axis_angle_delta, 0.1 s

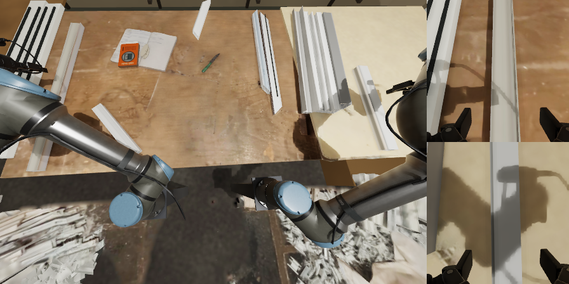R 464 -1009 131, 22 -1 -98, -8 -100 0, 87. L 699 875 111, 51 1 -86, 1 -100 0, 88. Camera 70 6 737, 28 -5 -96, -7 -100 3

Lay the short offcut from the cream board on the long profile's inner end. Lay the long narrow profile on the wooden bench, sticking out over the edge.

right position: -0.1 -0.1 -0.3; rotation: 0.18 0.98 0.07 0.5
left position: 0.0 0.0 0.0; rotation: 0.22 -0.91 0.35 0.1
